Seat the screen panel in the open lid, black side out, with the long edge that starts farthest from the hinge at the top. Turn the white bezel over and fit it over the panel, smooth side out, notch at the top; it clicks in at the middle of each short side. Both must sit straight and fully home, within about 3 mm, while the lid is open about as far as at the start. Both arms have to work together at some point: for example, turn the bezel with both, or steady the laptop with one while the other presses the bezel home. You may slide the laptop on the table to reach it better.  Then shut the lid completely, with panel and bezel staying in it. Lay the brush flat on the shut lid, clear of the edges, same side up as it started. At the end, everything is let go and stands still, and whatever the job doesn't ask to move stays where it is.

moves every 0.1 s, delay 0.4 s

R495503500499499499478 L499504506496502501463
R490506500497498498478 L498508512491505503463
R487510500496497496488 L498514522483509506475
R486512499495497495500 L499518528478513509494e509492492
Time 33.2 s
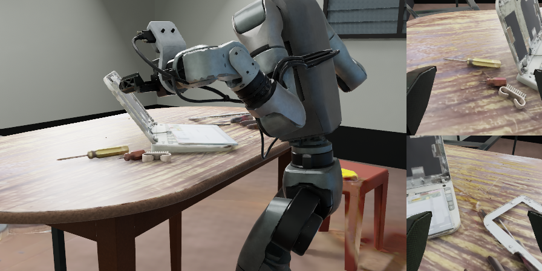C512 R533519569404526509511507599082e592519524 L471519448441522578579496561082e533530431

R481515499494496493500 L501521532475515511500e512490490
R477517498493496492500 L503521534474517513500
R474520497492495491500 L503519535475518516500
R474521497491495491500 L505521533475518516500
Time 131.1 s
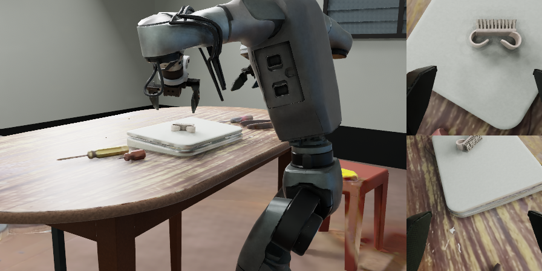C512 R526533553438552441440518578082e589500550 L483538503505581559599504486081e480497436

L497496497
L498499499
L498500499
L497500499
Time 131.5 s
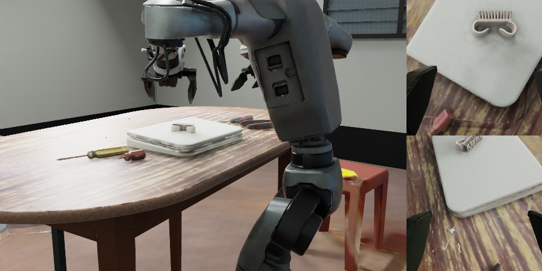C512 R526533553438552441440518578082e589500550 L482533498507580560599502485081e483491430

L497500499
L498500499
hold
hold
hold
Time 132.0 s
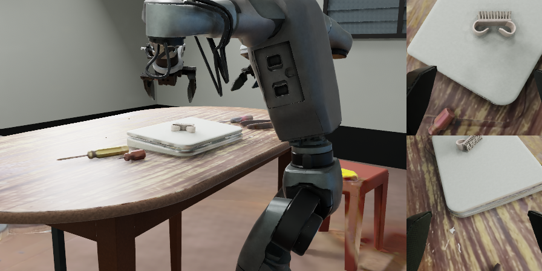C512 R526533553438552441440518578082e589500550 L482532498507580560599502485081e484490429

hold
hold
hold
hold
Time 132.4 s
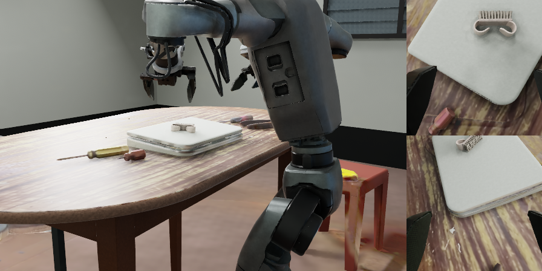C512 R526533553438552441440518578082e589500550 L481532498507580560599502485081e484490429

hold
hold
hold
hold
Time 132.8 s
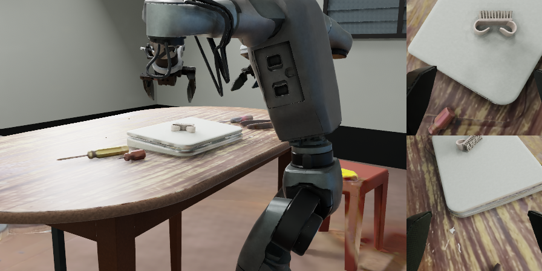C512 R526533553438552441440518578082e589500550 L481532498507580560599502486081e484490429

hold
hold
hold
hold
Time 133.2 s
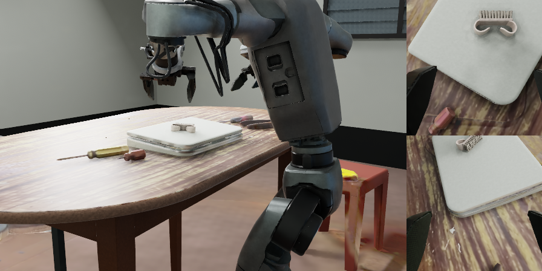C512 R526533553438552441440518578082e589500550 L481532498507580560599502486081e484490429

done
